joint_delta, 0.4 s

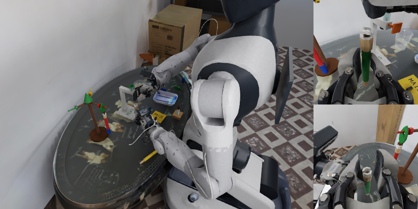R joints -31 -52 -5 -87 -36 -27 -22, 398 83 283, 9 100 0, 100 -9 -1, 24. L joints 110 -72 -61 -96 81 6 25, 392 94 198, 91 -42 7, -42 -91 0, 15. Camera -47 700 958, 34 -64 -69, -89 -47 0

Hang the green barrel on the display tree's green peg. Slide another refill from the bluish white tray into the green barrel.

R508579501424508510510476 L435520504552464401491485
